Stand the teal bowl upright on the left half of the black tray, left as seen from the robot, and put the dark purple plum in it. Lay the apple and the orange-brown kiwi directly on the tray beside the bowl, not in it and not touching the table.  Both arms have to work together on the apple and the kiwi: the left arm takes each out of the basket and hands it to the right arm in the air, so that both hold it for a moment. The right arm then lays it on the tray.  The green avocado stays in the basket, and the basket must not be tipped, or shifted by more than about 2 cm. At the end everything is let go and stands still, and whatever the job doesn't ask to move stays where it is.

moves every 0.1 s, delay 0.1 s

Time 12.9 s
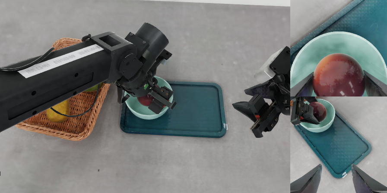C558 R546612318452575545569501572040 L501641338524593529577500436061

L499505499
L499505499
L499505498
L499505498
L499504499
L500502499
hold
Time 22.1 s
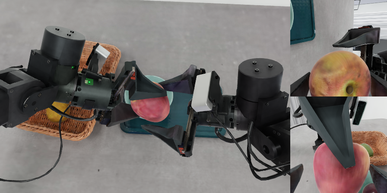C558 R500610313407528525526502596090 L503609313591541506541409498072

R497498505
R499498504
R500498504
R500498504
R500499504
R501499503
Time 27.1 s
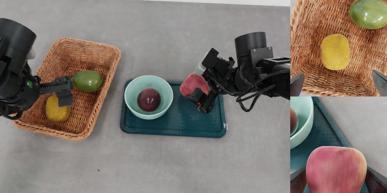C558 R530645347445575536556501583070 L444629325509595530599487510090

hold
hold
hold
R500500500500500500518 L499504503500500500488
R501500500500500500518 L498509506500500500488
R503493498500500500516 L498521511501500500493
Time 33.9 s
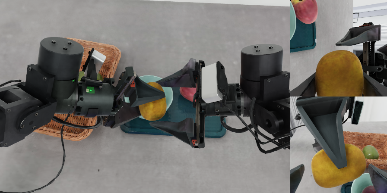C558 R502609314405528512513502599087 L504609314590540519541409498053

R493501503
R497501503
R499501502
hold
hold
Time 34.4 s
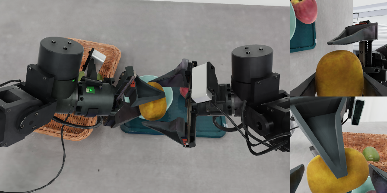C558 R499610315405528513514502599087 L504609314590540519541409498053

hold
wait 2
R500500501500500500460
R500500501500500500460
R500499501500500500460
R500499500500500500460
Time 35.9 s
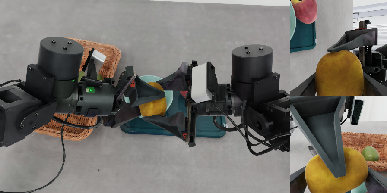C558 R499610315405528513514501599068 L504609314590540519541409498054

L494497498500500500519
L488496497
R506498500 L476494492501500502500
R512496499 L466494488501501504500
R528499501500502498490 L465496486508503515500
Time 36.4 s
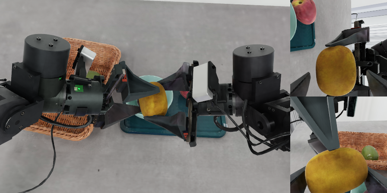C558 R501610315405529514515502599068 L498605313590539520541409496074

R541503503499504495490 L467501485515504524500
R550519512496510489490 L467505484519505530500
R552531518494514485490 L465507484521505532500
R554539523493517482490 L464506485521505532500
R554541525493517481490 L463505485521504532500
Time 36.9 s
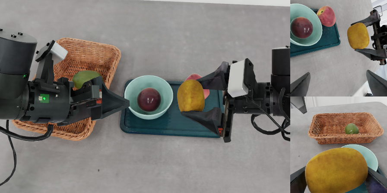C558 R522616321414543526531504595068 L483603307573561529568433470074

R544546520494517481490 L463504486521504532500
R535551515494517481490 L463504486521504532500
R519553508495512487490 L465505487518503530500
R509551504497509492490 L467505489516503527500
R501536501499504497490 L476504493511502520500
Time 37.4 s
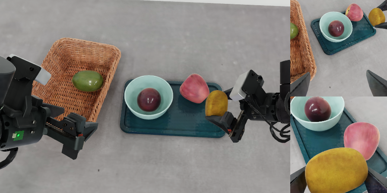C558 R539638327436567539554502584068 L468602302546574550584482449074

R499520502 L483504495507501514500
R499509503 L490504497503500507500
R499507500 L493504498501500504500
R499505499 L496504498
R500504498 L496503499
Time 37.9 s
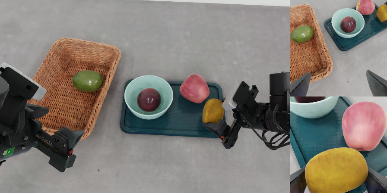C558 R539646328439568541556501583068 L464602300537574556584499446074

R500503498 L496503499
R500503498 L496503499
R500503498 L497503499
R500503498 L498501499
R500502499
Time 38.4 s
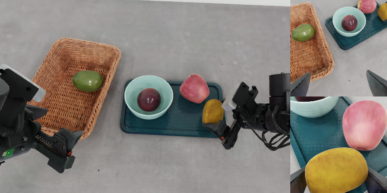C558 R539646328439568541556501583068 L463603300536575556584500446074

hold
R499500500500500500518
R499499500500500500518
R502495498500500500515
R504490497
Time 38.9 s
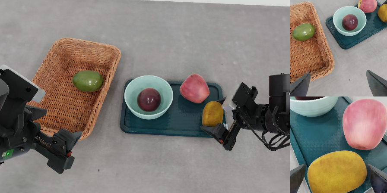C558 R539647328439568541556501583084 L463603300536575556584500446074

R509477493
R513467491
R514454491499498498500
R513449490496497495500
R511450490495497494500
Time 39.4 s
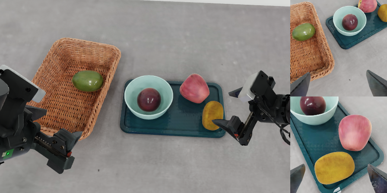C558 R544632326440568541556500583085 L463603300536575556584500446074

R511456489494497493500
R509471490494498494500
R506482492496498496500
R503493494497499497500
R502498497
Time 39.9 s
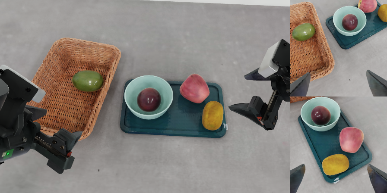C558 R547615324442574535553501585085 L463603300536575556584500446074

R501500498
hold
hold
hold
hold
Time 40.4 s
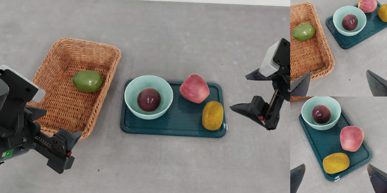C558 R547615323443575534553501585085 L463603300536575556584500446074

hold
hold
hold
hold
hold
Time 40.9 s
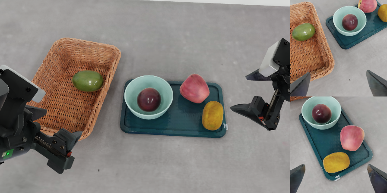C558 R547615323444575534553501585085 L463603300536575556584500446074

hold
hold
hold
hold
hold
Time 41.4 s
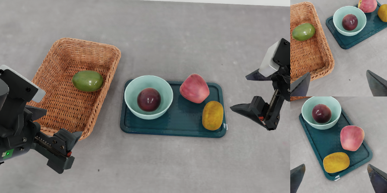C558 R547614323444575534553501585085 L463603300536575556584500446074

hold
hold
hold
hold
hold
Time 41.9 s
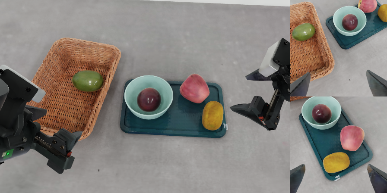C558 R547614323444575534553501585085 L463603300536575556584500446074

done
